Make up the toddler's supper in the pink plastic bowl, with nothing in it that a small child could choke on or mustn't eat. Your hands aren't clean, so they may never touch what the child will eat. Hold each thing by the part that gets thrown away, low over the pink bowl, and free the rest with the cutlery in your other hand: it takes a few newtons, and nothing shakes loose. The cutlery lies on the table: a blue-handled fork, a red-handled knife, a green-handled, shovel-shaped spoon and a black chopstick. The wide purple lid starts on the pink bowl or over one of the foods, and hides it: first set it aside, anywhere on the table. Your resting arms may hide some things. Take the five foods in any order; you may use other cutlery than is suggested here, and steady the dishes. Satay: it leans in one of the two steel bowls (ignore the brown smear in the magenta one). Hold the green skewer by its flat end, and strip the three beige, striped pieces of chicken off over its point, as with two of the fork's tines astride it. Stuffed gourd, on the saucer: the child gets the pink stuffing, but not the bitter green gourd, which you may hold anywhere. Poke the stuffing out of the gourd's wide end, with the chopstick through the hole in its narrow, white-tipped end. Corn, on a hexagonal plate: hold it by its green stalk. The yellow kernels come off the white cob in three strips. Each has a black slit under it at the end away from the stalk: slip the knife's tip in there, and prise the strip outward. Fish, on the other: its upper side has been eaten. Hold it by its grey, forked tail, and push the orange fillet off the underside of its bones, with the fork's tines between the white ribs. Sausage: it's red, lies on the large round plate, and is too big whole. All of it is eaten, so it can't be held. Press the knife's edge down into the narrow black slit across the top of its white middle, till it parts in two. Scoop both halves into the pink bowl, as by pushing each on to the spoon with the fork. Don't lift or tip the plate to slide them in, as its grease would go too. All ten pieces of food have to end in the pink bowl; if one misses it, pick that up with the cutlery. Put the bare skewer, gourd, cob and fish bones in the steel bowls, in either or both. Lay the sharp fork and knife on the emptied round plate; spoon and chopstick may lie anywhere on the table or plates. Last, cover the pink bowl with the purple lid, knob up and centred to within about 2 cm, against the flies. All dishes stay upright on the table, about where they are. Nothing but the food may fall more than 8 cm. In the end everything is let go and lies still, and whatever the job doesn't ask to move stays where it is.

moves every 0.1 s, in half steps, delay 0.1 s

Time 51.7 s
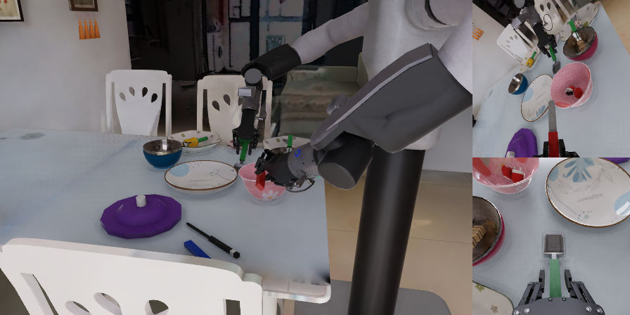C521 R505603518486575435402501522032e581516584 L512579423460548578572569494015e583490340

hold
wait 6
R500486500
R500472500
R497448505
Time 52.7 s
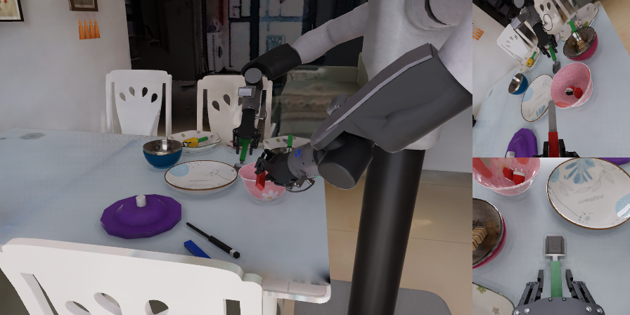C521 R505602517487575435402502521034e582516584 L512579423460548578572569494015e583490340

R494432511
R478446526499508504500
R465468539497514503500
R449494565497522503500
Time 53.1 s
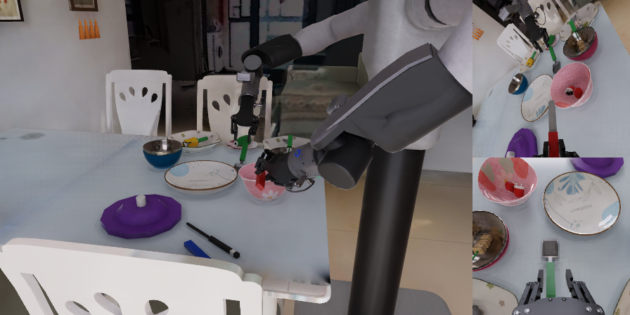C521 R503592518485574435403501523034e584512586 L512579423460548578572569494015e583490340

R435504584497528503500
R428514597495530503500
R423516598495532505500e487530487
R421518597495532505500e481534482
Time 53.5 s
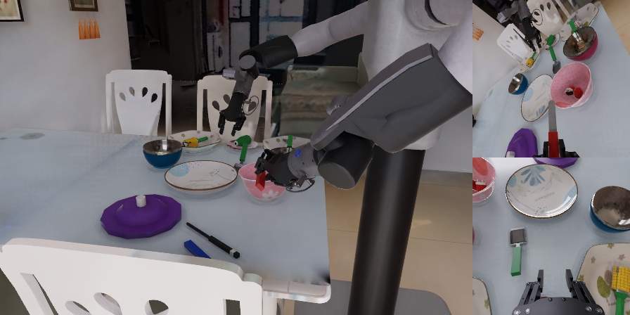C521 R489592536470572437409499542034e583514585 L512579423460548578572569494015e583490340

R424520596493532503500
R432520587495530503500
R438514577497526503500
R458510552498518502500
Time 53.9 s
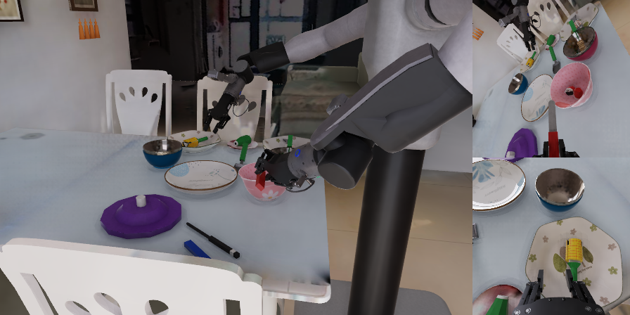C521 R476595553456569442419498559034e578519582 L512579423460548578572569494015e583490340

R472506533498510502500
R487500513
R495498505
R498496502
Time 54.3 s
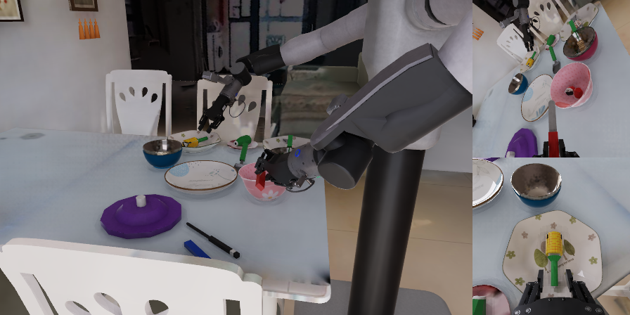C521 R470597561451568446425498566034e574521579 L512579423460548578572569494015e583490340

R498496502
hold
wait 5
R495512495
R492524492
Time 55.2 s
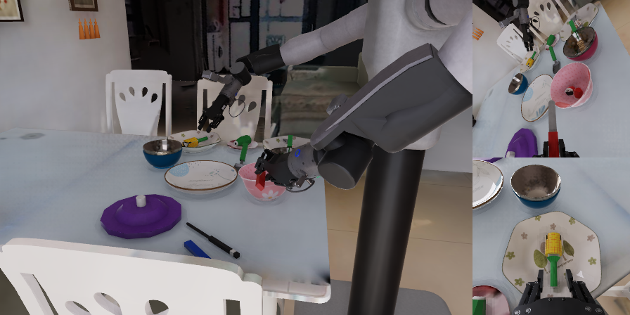C521 R469597561450567445425498566034e573521578 L512579423460548578572569494015e583490340

R491538486
R491546486
R494538489
R499526494
